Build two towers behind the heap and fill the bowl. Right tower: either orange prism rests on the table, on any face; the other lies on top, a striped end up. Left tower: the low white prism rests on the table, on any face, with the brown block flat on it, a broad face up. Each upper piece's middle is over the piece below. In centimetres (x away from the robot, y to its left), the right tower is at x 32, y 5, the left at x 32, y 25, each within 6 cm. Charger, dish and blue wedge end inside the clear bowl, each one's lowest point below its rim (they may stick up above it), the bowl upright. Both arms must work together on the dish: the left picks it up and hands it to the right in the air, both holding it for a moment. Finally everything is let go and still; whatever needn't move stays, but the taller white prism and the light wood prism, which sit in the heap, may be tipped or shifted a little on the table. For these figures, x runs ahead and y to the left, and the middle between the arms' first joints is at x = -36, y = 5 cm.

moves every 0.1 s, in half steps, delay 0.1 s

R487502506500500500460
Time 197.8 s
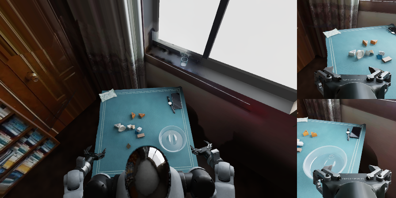C557 R574796353474560575595502531103e576751208 L404792345517558580598499481102e414743197

R475504509500498500460
R454504518502484492460e552488514
R443508522502472484471e585482529
R435512521501464483483
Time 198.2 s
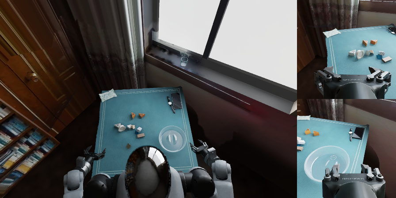C557 R569797355472561574593498538057e581751211 L404792345517558580598499481102e414743197

R436512522503464482492
R437512524503466482500
R437512524503466482500
R437512524503466482500e588492581
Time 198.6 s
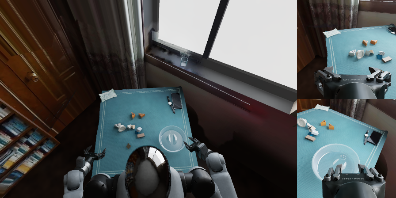C557 R556800359463565566579485559045e598749221 L404792345517558580598499481102e414743197

R437512524503466482500e587490591
R439514523501464480500
R441514523503466482500
R441514523503466482500
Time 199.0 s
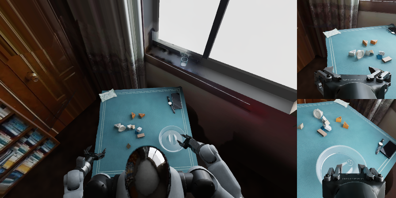C557 R544802364457570557560474576045e614748240 L404792345517558580598499481102e414743197

R440514522500466481500
R440512525501466480500
R441512526503466482500
R441512526503466482500
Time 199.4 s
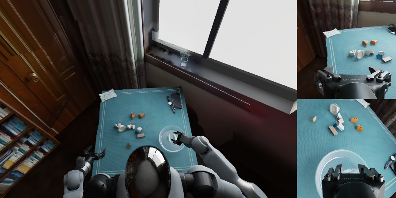C557 R531806368454575547535467588045e621749263 L404792345517558580598499481102e414743197

R442512528503466482500
R439510527503466482500
R439510527504466483500
R437510528504466483500
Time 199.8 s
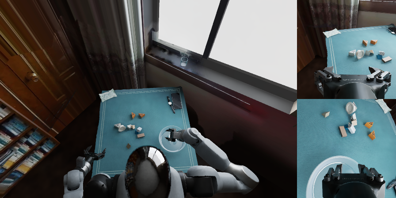C557 R520809373455581536507463593045e619754285 L404792345517558580598499481102e414743197

R439514527503466482500
R437512528503466482500e442532592
R437512528503468482500e438528588
R434512526502468484500
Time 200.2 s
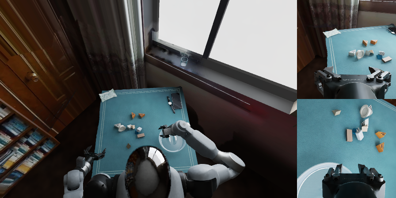C557 R508812378459587526479463590045e609759304 L404792345517558580598499481102e414743197

R438514526502466484500
R441514526503466482500
R441514526501468480500
R439514527503468482500
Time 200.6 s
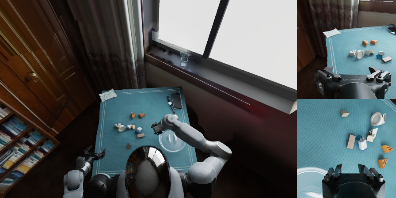C557 R496815382465592518453466581045e597760322 L404792345517558580598499481102e414743197

R442516528503466482500e439462589
R442518525501466480500e439450589
R448516531504468481500
R468510516502482489500
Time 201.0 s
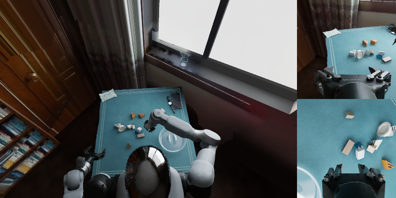C557 R485818387472595512433472569045e585755337 L404792345517558580598499481102e414743197

R475510513501486490500e465464542
R474512515500482488500e462454548
R470508519502482489500
R478508514502486492500
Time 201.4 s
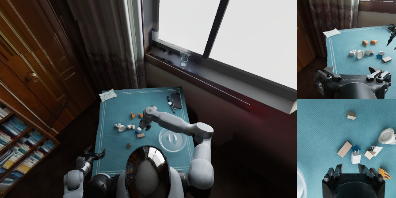C557 R477821390479597509421478557045e575748347 L404792345517558580598499481102e414743197

R482508509503490493500e475466528
R487508509501492494500e482460528
R492506510501494494500
R492506510502496496500
